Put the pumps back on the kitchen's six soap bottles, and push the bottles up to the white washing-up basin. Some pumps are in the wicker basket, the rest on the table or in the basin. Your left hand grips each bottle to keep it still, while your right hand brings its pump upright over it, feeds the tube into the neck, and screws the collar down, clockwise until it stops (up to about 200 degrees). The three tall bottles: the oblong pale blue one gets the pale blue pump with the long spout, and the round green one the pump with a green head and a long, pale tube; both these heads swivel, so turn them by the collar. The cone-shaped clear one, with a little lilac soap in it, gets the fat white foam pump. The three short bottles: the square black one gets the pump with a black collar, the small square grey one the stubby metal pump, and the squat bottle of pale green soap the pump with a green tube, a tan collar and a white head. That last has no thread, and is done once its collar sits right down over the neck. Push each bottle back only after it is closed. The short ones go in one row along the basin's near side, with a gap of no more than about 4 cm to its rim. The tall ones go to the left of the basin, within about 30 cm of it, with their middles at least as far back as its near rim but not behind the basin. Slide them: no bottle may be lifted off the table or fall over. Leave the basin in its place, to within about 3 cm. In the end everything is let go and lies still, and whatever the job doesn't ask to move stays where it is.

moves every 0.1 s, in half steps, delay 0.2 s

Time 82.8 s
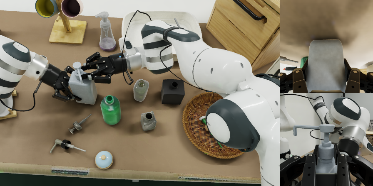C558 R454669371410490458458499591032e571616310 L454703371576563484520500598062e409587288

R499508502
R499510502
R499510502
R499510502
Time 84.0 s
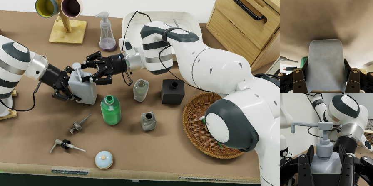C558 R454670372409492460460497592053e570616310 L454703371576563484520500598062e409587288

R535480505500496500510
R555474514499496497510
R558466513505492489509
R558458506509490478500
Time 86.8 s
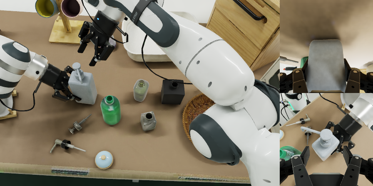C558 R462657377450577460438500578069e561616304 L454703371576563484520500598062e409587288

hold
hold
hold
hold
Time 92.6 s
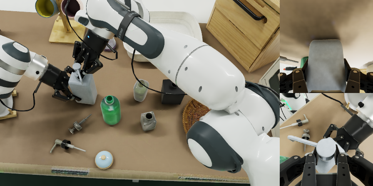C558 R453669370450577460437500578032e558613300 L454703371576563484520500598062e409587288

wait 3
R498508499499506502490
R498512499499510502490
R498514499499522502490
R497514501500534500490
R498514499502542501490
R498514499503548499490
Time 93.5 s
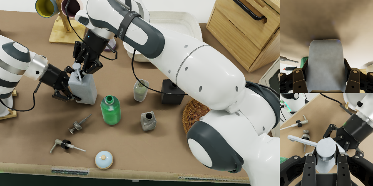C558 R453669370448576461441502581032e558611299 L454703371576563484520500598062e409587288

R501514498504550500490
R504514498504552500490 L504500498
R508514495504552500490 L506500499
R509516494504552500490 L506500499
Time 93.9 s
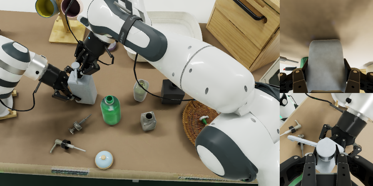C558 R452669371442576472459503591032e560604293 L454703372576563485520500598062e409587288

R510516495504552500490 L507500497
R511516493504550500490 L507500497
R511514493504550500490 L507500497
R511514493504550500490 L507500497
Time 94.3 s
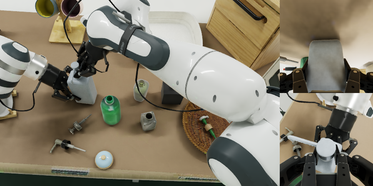C558 R451669372437576486481502598032e562598286 L454703372576563485520500598062e408587287

R511514493504550500490 L507500497
R514514492504550500490 L507500497
R514514492503548499490 L507500497
R515516491503548499490 L507500497
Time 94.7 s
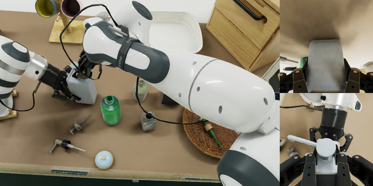C558 R451669373436576501503502600032e564594280 L454703372576563485520500598062e408587287

R515516491503548499490 L507500497
R515516491504548498490 L507500497
R518516490505546496490 L507500497
R518514490503546495490 L507500497
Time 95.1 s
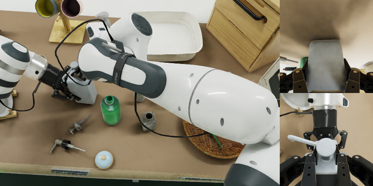C558 R451669373436576515527503596032e564591275 L454703372576563485520500598062e408587287

R518514490503546495490 L507500497
R518514490502544497490 L507500497
R519514488502544497490 L507500497
R519514488503544499490 L508500495
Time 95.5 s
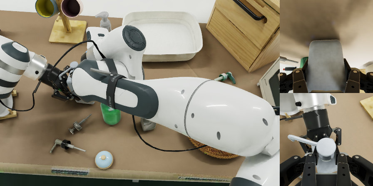C558 R451669374443577529548502588032e563591271 L454703372576563485520500598062e408587287

R519514488503544499490 L507500497
R518514490503544499490 L507500497
R515512491502544501490 L507500497
R511512493502544501490 L506500499
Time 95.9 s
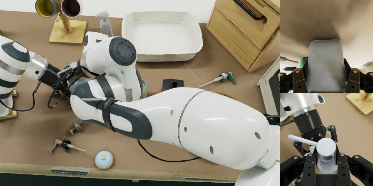C558 R452669374452577541566501575032e560591267 L454703372576563485520500598062e408587287

R509510494502544501490 L506500499
R508508495502544501490 L506500499
R508508495502544501490 L504500500
R508506495501544498490 L504500500
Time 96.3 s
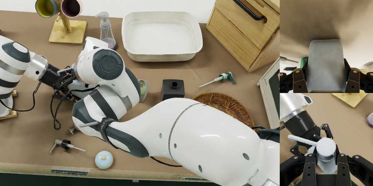C558 R453670373462577551581501559032e556592261 L454703371576563485520500598062e409587287

R505504496501544498490
R504504498501544498490
R502504497501544498490
R502502497501544498490
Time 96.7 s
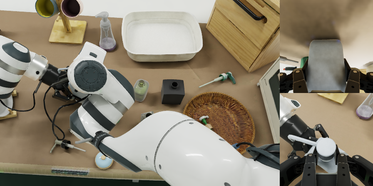C558 R454670373474577558592501540032e551595255 L454703371576563485520500598062e409587287

R502502497501544498490
R502500497501544498490
R502500497501544498490
R502500497501544498490
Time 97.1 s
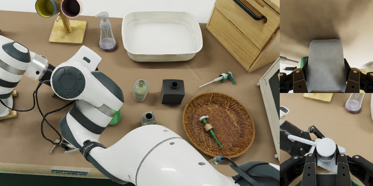C558 R455670373487577563598501519032e544599250 L454703371576563485520500598062e409587287

R502500497501544498490
R502500497501544498490
R502500497499542497490
R500500496498538499490
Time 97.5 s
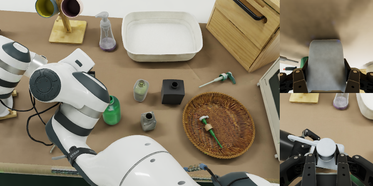C558 R456670373501577564600501497032e539605248 L454703371576563485520500598062e409587287

R499502497497526501490
R497502498497514501490
R497502498496506502490
hold
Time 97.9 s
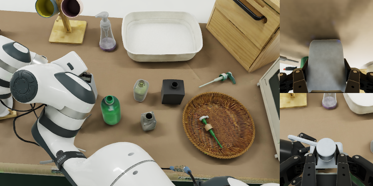C558 R456670373512576564598499482032e535610248 L455703371576563484520500598062e409587287

hold
hold
hold
hold
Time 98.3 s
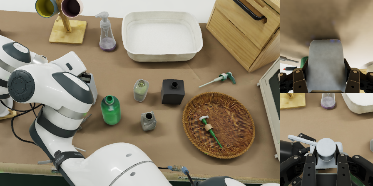C558 R456670373513576564598500481032e534610249 L455703371576563484520500598062e409587287

hold
hold
hold
hold
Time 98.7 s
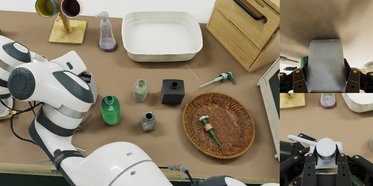C558 R456670373512577563598500480032e534610249 L455703371576563484520500598062e409587287

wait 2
R497498498500498500521
R497494498500498500521
R497494498500498500521
R498492499500498500512
R504488500
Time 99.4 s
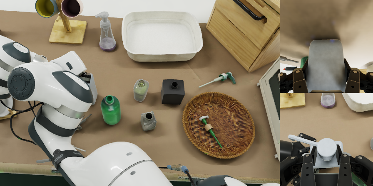C558 R455671372512577563598500481053e534610249 L455703371576563484520500598062e409587287

R508486503
R506466487500502500510
R504448472500502500510
R502430456498498499509
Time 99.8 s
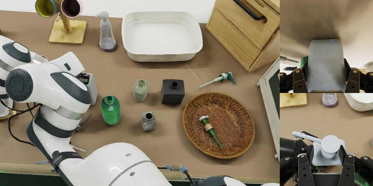C558 R454670372512577563598501481053e534610248 L455703371576563484520500598062e409587287

R505416444497494498500
R514426455493480496500
R523440472490468494500
R536462492487460494500
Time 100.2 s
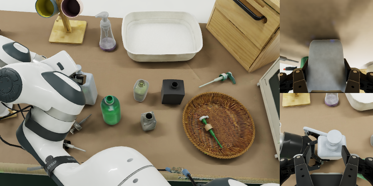C558 R450662365509578562599501485063e536608248 L455703371576563484520500598062e409587287

R544482502484454495500
R541496502483448497506
R538502500483444497506
R534504498484442499505
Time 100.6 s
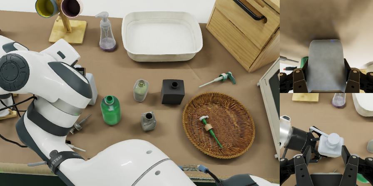C558 R452657366500582558600497505063e543601249 L455703371576563484520500598062e409587287

R532504494486440500500
R530506493488440504500
R531506491488440504500
R530508490490440505500
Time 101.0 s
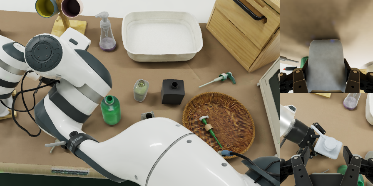C558 R454656368487585551595495532069e551594254 L455703371576563484520500598062e409587287

R530508490491440506500
R530508490495440508500
R531508491496442510500
R533510493498442511500
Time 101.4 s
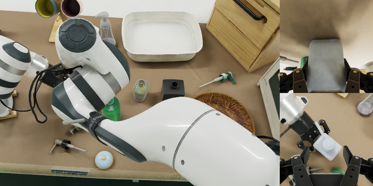C558 R456656368472587541582499558069e558590258 L455703371576563484520500598062e409587287

R535510494501442510500
R534510495502444511500
R535510496505444510500
R535510496509446513500
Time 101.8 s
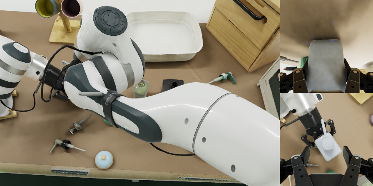C558 R458656369458586529561504579069e564587262 L455703371576563484520500598062e409587287

R537512497509446513500
R538512496509448513500
R541514495509448513500
R539514494510454511500
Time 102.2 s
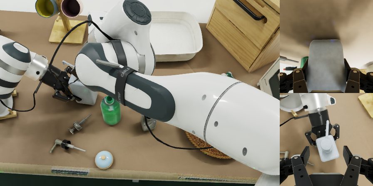C558 R459655370445581519537504593069e567587266 L455703371576563484520500598062e409587287

R538514493510458511500
R531514491506472506500
R528514489503484502500
R525514490500494500500
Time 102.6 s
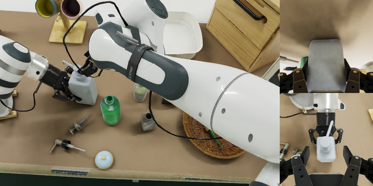C558 R461655371436577509515501599069e569586268 L455703371576563484520500598062e409587287

R523514491
R524516492
R526516493
R525516494
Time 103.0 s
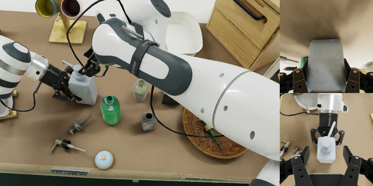C558 R461655370436576508512500599069e570586268 L455703371576563484520500598062e409587287

R520512494
R515506495
R507502497
hold
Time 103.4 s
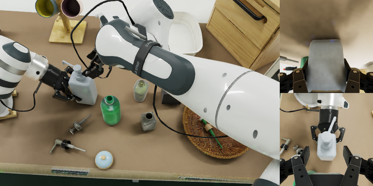C558 R464657370436577507512501599069e571586268 L455703371576563484520500598062e409587287

hold
hold
R498502503
R498502503
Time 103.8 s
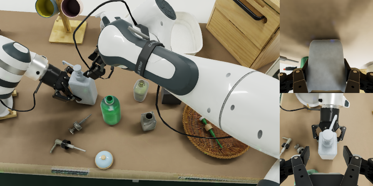C558 R464656369436576507512501599069e571585267 L455703371576563484520500598062e409587287

R498502503
R498502503
R498502503
R498502503
R500502504
R500502504
R500502504
R500502504
R501502503
R499502502
R488518504501500498490
R478532505501500498490
R467548507501500498491
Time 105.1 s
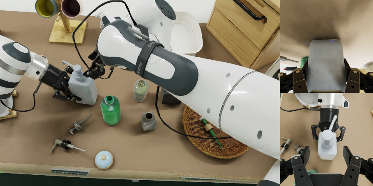C558 R464657369436576508513501599068e571586268 L455703371576563484520500598062e409587287

R459552509
R456546510
R458536511
R459524512
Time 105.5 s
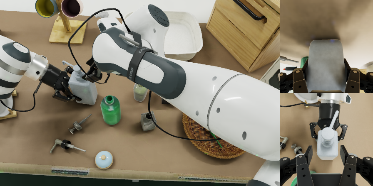C558 R461665369438578508513500599058e567587269 L455703371576563484520500598062e409587287

R464516513
R466510512
R469506511498498506500
R471504512498498506500
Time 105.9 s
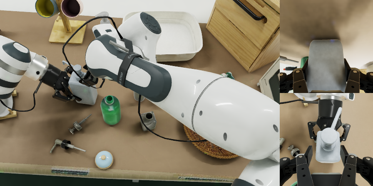C558 R458670370438578508513500599058e563590270 L455703371576563484520500598062e409587287

R471504512
R471506512
R474504512
R478500512
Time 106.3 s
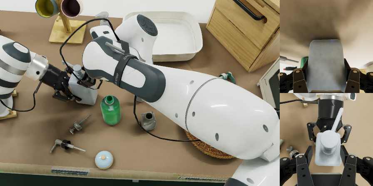C558 R456671370438578508513500599058e562591270 L455703371576563484520500598062e409587287

R481496512
R484492511
R485492509
R487494509
